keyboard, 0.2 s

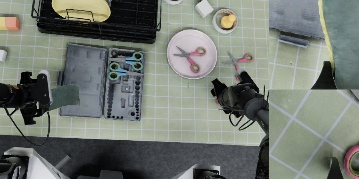R 382 849 99, 15 99 8, 55 -1 -84, 46. L -202 763 83, 34 94 3, 13 -1 -99, 53. Camera 864, 9 98 15, 100 -9 0

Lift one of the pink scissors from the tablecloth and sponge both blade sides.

R> f1 x4 L> x40
